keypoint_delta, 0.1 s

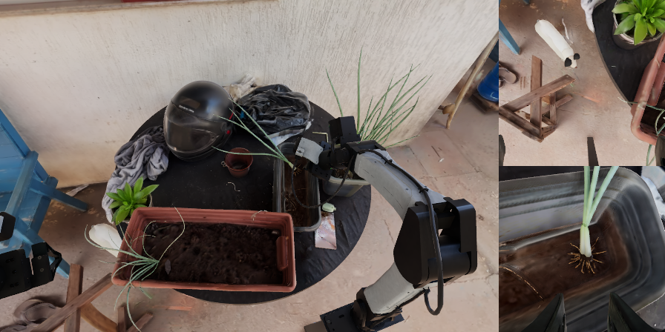R 190 658 473, -35 82 46, 37 -32 87, 30. L -414 490 117, -15 88 44, 95 1 31, 98. Camera 800, 0 82 58, 100 0 0

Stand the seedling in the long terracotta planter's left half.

R492508507493498495493495504
